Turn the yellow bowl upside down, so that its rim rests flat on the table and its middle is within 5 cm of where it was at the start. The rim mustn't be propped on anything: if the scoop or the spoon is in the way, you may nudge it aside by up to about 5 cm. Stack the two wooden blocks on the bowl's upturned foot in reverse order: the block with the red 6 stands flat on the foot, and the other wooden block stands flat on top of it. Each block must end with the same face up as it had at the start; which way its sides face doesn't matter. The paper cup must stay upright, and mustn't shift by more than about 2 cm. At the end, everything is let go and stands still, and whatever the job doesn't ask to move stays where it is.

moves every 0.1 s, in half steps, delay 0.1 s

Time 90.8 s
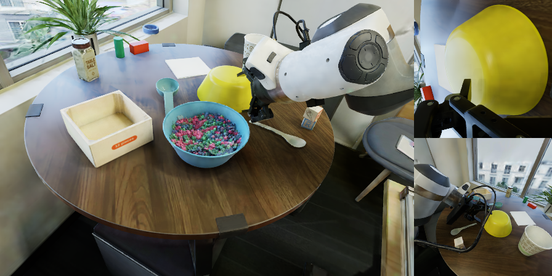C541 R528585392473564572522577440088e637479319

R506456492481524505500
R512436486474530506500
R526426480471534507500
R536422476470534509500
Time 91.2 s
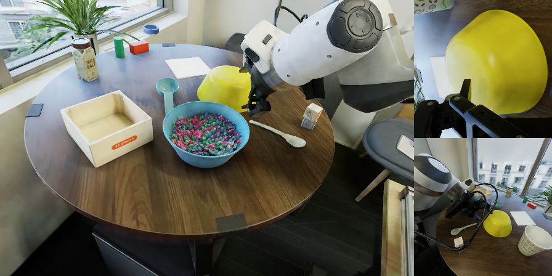C541 R529580392483573567510568428088e640478318

R548430473470534509500
R555438471470536509500
R563448470469536507494
R564454471468536508494
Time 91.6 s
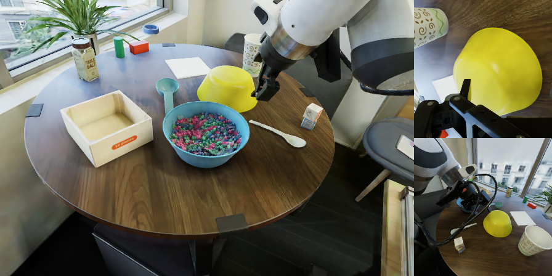C541 R535572389491581558494557418087e647477316

R568462472468536508490
R570466473468536508495
R573474476468538508491
R574480479468538510500
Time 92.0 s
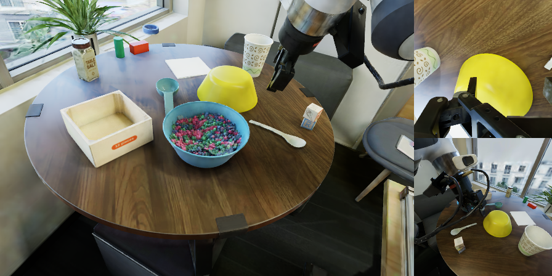C541 R546567384499591542472540413076e655476315

R576488480468538510491
R578494480468540510500
R579504481468542510492
R580510479468544510500
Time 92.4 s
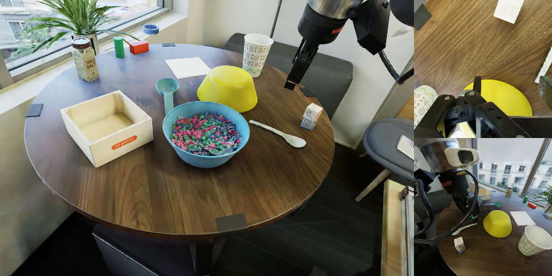C541 R556567381503597525455524414067e661477314

R575518481469544511491
R568522483472540510495
R556520486479534509500
R543524490484526506500
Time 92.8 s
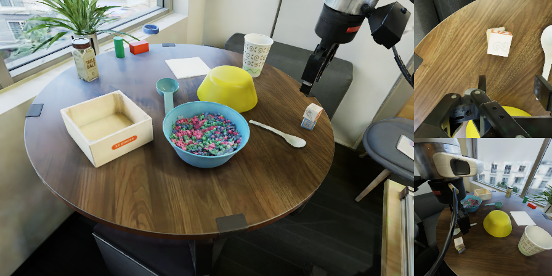C541 R566570379503600509440509421057e665477314

R532524492489522506500
R525524493491518505500
R520520498493516506500
R517518501495514507500
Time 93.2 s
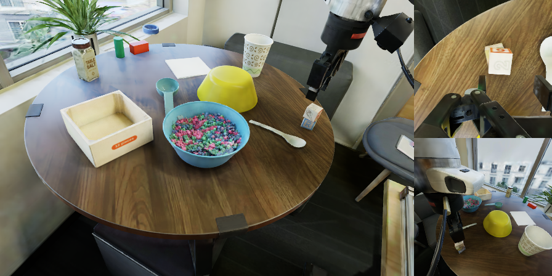C541 R569574377503600503434504425057e667477314

R514516502497514507500
R512516503497514507500
R509516504499514508500
R507510505501512509500
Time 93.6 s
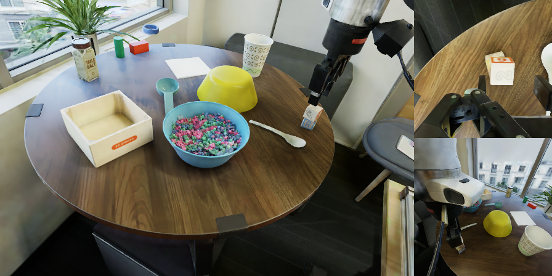C541 R571576376504600499432502427057e667477314

R503506508501510507500
R501502507503510508500
R499500508503508508500
R499500508503508508500
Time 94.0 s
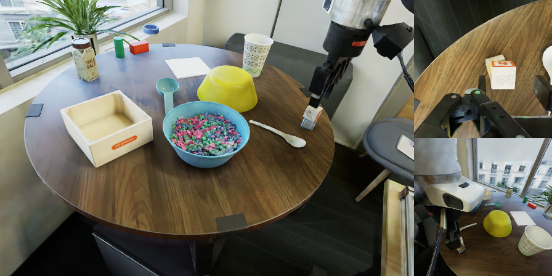C541 R572577376503600499431501428057e667477315

R499500508503508508500
R501500507501506507500
R503500503502504505500
hold
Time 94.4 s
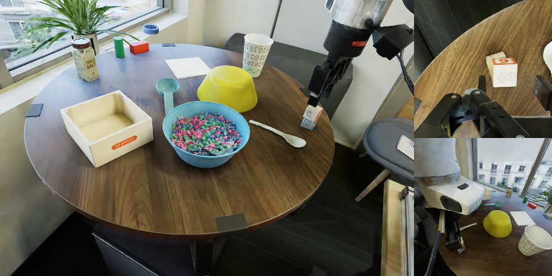C541 R572577377500600499429499430057e669478314

hold
hold
hold
hold
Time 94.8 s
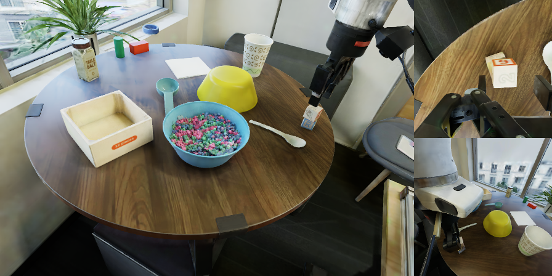C541 R572577377499600499428499430057e670478314

hold
hold
hold
hold
hold
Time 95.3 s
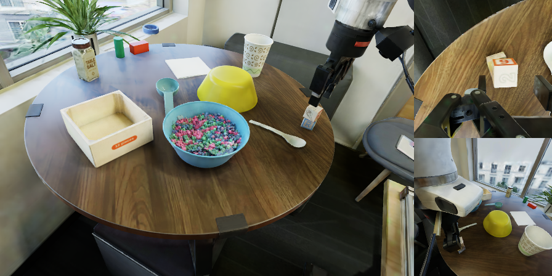C541 R572577377499600500429500430057e669478314

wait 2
R493522506499496497500
R488542508499494497500
R489556506501494498495
R494562504500494500495
R502548501498494499491
R507530499498494499495
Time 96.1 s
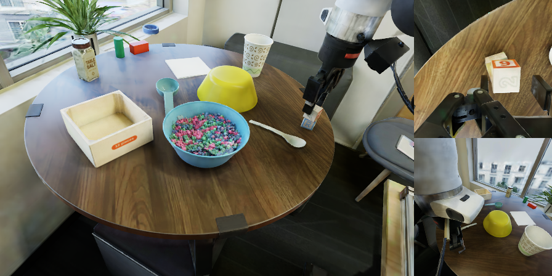C541 R570585377500600500429501430052e666477316

R505514498497494501460
R503504499499494502460
R502502501499494502460
R502502501499494502463
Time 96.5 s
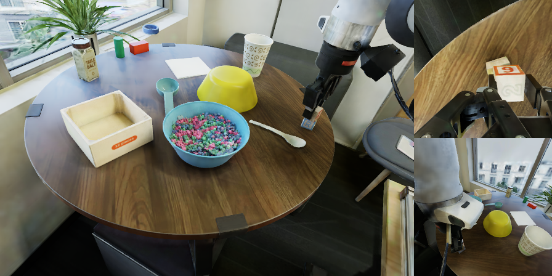C541 R571586377501600500429501430030e665477316

R503502499499494502470
R503502499499494502470
R503502499499496502470
hold
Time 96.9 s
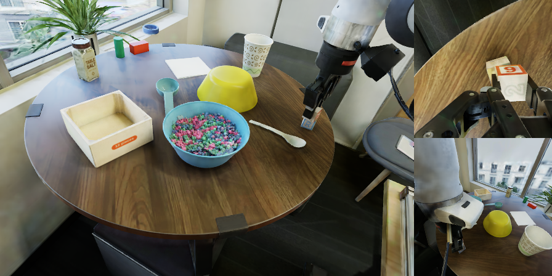C541 R571586377500600500430501428030e665477316

R504502500
R504502500
R503502499
R500476500
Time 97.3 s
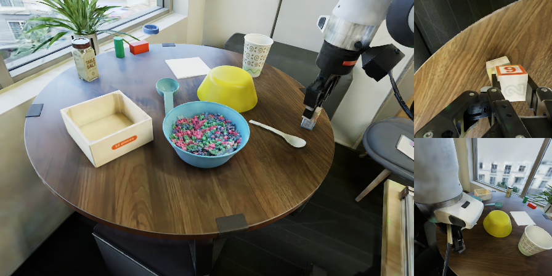C541 R571586377500600500431500428030e665477316

R497450503
R471418518
R447390532
R427396539
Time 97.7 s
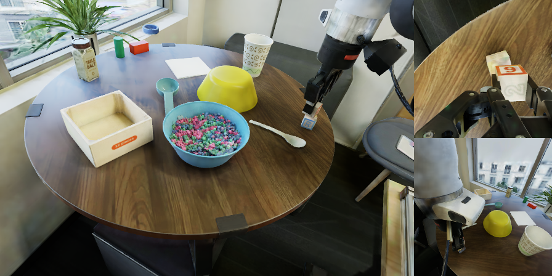C541 R569580380498600501431499428030e665477316

R414416540496500494490
R407442541495500491490
R402464543496500490490
R397474548496500490490
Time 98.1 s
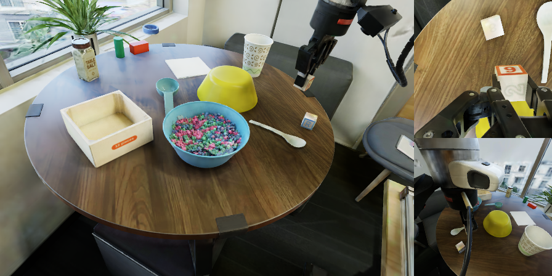C541 R558568386496600501430498428030e658477318

R397478548496498490490
R397482548496498490490
R397484550497500492490
R397486548497500492490
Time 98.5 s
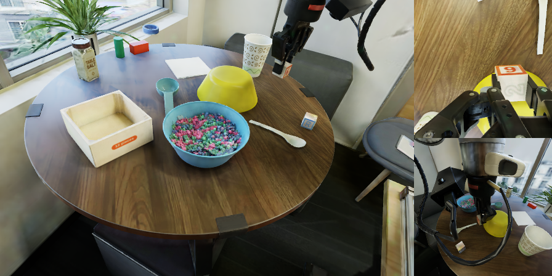C541 R546566394497600502431499428030e643478322

R397490548495500491490
R400496547495498491490
R405500545495498491490
R423504535496500494490
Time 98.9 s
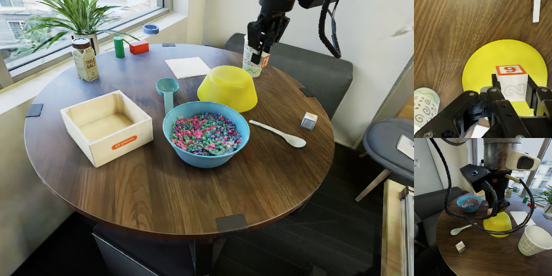C541 R535565400497600502431499428030e631481325

R437516526494500493490
R451522514494500493490
R460526507494498493490
R464524502493498495490
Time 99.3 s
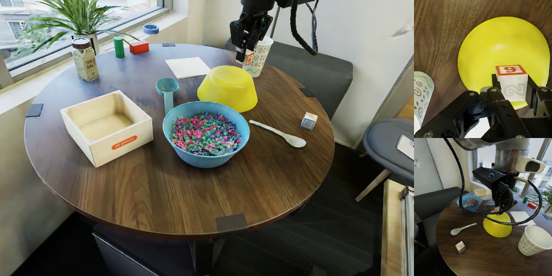C541 R527568406498600502430501428030e621486328

R468520499493498495490
R470518498494500498490
R473516497494500498490
R474516496494500498490
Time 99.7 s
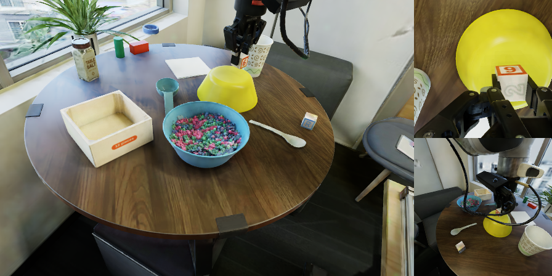C541 R525571407499600502430501428030e618488329

R471516497494498498490
R472514495
R474510494
R476506490
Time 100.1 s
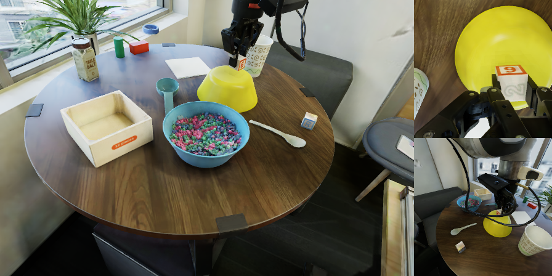C541 R524573408500600502431501428030e616489330

R479504489
R479502489
R485504489
R490502492
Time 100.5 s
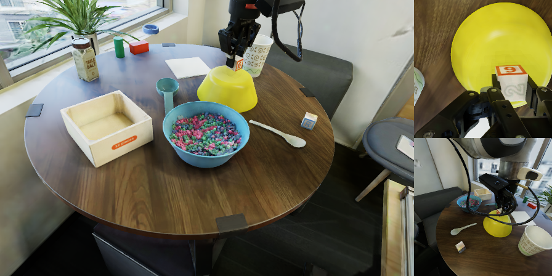C541 R522573407499600501431500428030e615490330

R497502497
hold
hold
R503498497
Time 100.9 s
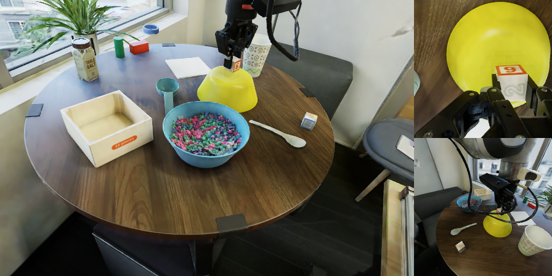C541 R521573407500600500431500428030e613491331

R502498496
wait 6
R497512503
R491524507
R491530507
R491534507
R492528510
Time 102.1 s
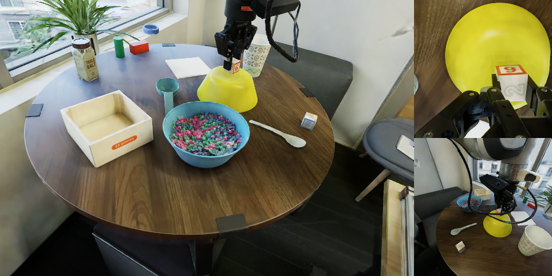C541 R521575406501600499431500428030e613491331

R492522510
R491514511503500503523
R491510511503500503523
R491510511503500503523
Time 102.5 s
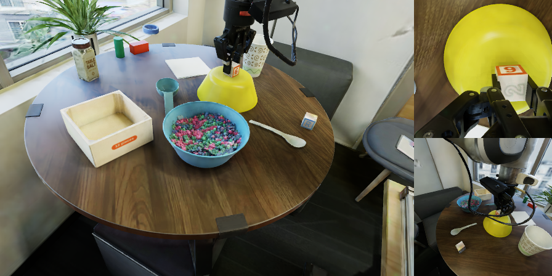C541 R521577406502600498431500428037e612492332

R491510511503500503516
R492510510503500503507
R495508507
R497506503
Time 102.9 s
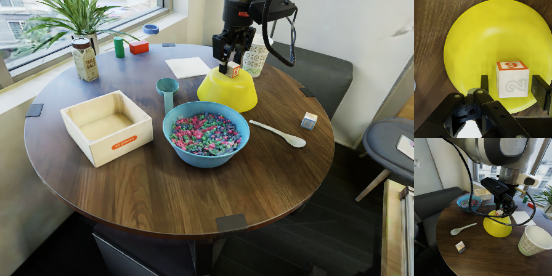C541 R520578408501600500431500428053e612492332

hold
hold
hold
hold
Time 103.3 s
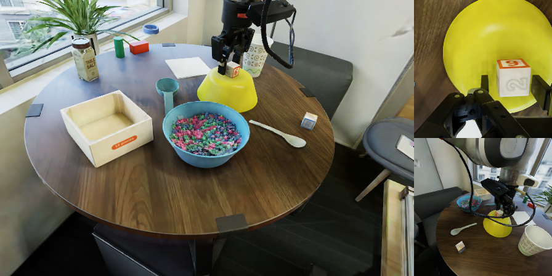C541 R520578408500600500431500428053e612492332

hold
R511474494
R521448487
R555424467500496500500
R591408447498492499500
R614422435500490496500
R622440425498488495500
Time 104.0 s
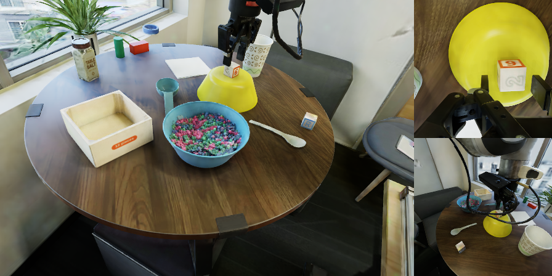C541 R525568406498600501432499426053e620487329

R619460422498486495500
R593480437498488495500
R592490441500488494500
R592498445502488494500
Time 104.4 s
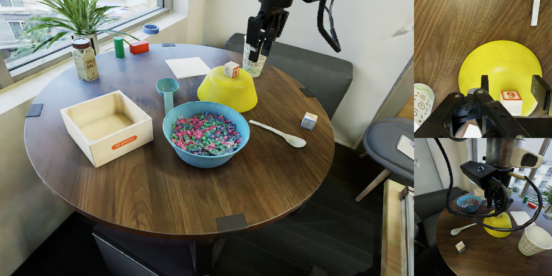C541 R538563397498600499437498423053e634480324

R597500443502486496500
R578498454503488499500
R579502455504488500500
R581510456504488500500
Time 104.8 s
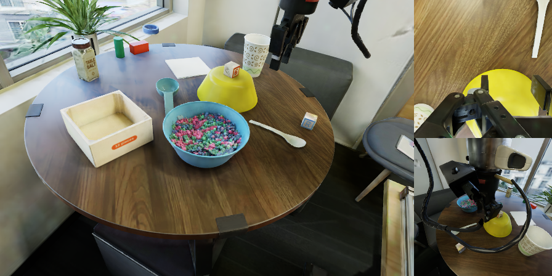C541 R549564391500600498441498419053e645478321

R588516450504486500500
R573512461504490500500
R569522464504490502500
R570534467504488502500
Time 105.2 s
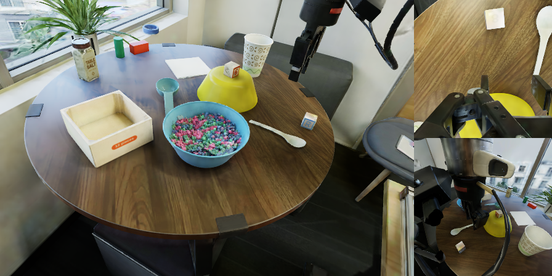C541 R559567384500600498446498416053e656477318

R572544467504488500500
R562538476504490500500
R549538486504494502504
R535536493506496502500
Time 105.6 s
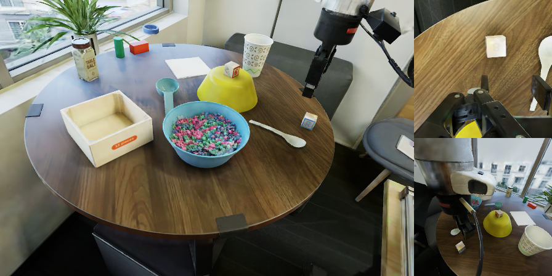C541 R567574379500600498451498413053e663477316

R529534499506496500500
R524532504
R519524506
R518518508
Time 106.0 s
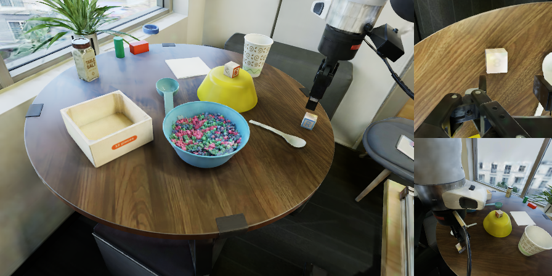C541 R569580377500600498452498412057e665477315

R516514509
R515512511
R515510511
R515510511
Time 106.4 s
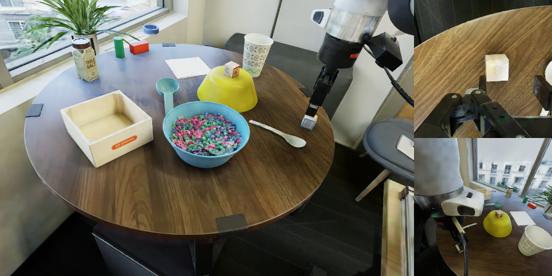C541 R570583376500600498452499412057e665477315

R514506512
R512500514
R511496515
R509494515
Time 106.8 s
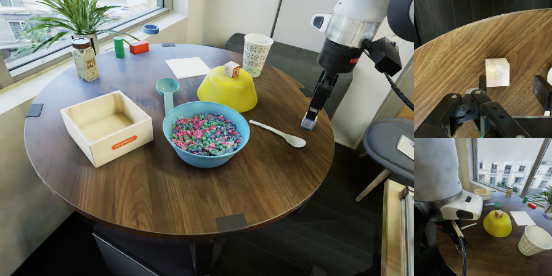C541 R571585376500600498452499412057e665477315

R509494515
R509494515
R508494512
R505494509
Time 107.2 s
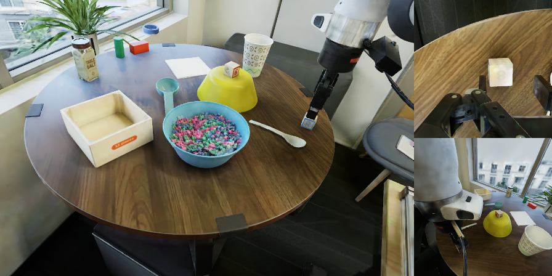C541 R572585377500600500453500412057e665477315

R505496504
hold
hold
hold
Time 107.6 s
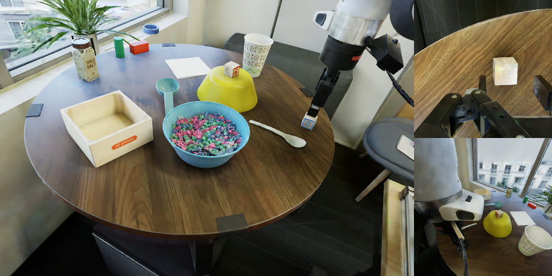C541 R572584378500600500452500412057e666477315

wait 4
R493520501498494499500
R490542504498490499500
R488556504500490500500
R490562504500492500500
R493550501498494499492
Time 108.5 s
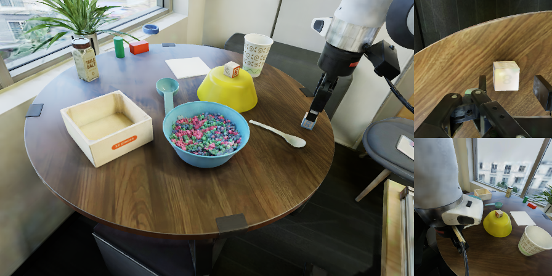C541 R572589378500600500454500411057e664477315

R496536500498494499492
R495520502499494502460
R492510503499496502460
R492506503499496502460
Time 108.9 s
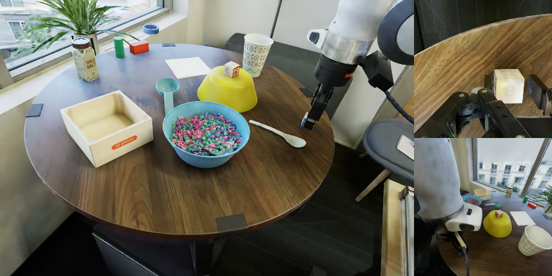C541 R573593377501600500455501411037e662477316

R492506503499496502463
R492506503499496502470
R492506503499496502471
R492506503499496502471
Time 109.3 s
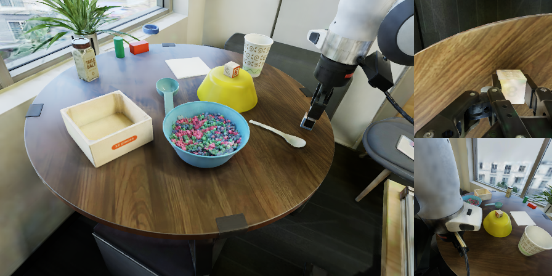C541 R572593378500600501456501410029e662477316

R493506501
R496506500
R496506498
R496506498
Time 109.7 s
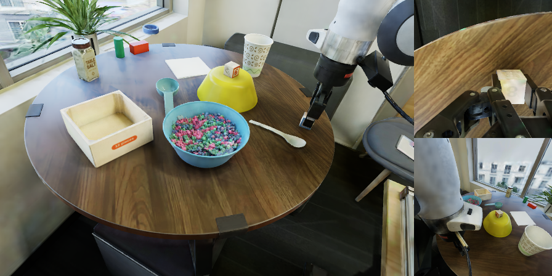C541 R572593378500600501457501410029e662477316

R496480500
R494454500
R484414508
R474376515
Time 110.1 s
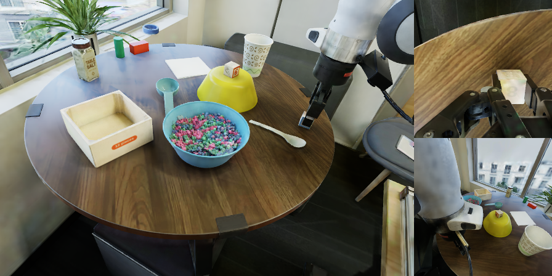C541 R571591379499600501457500410029e662477316

R455358525
R442354530
R425370540
R411390547499500493490
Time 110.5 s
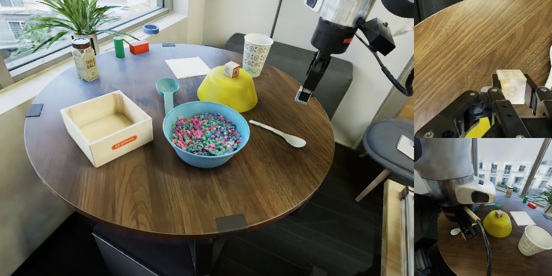C541 R562573384496600501457499410029e659477317

R409418551498500490490
R409440551498500490490
R416454550498500490490
R421460549498500490490
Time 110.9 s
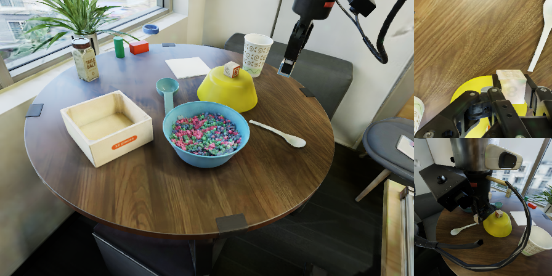C541 R548564391496600501457499410029e647478320

R423462550498500490490
R425462551497502492490
R424466553499502493490
R426472552499502493490
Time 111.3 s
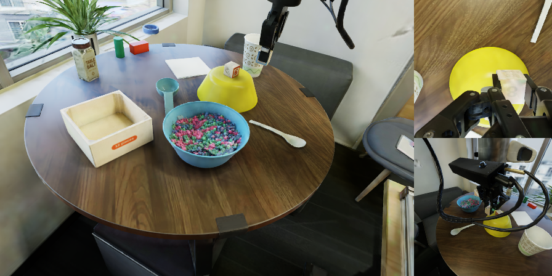C541 R535561397497600501457500410029e633481324

R434476548497500492490
R451480540496500494490
R466492534496502494490
R478500526496502494490
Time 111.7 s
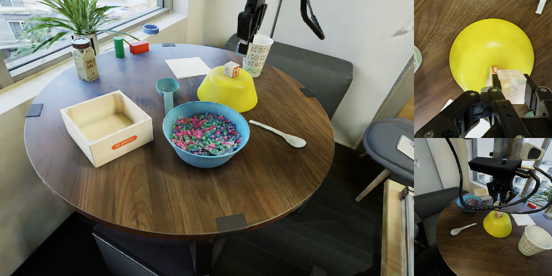C541 R525561403498600501457500410029e622486328

R489504517496502494490
R493502512495502496490
R499498508
R500494506
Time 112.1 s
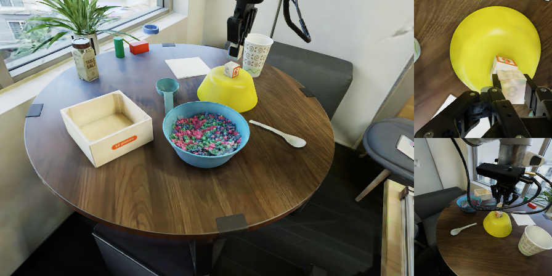C541 R522565406499600501457501410029e617489330

R501494507
R500494506
R500494506
R500490504
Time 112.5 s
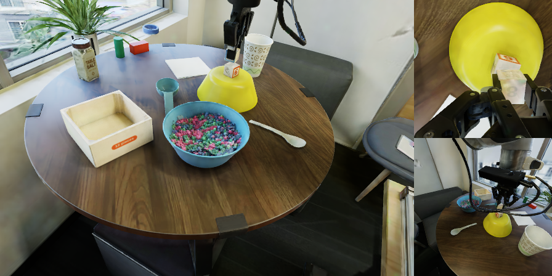C541 R521567406500600501457501410029e615490330

R503486503
R506482502
R506480500
R508480501
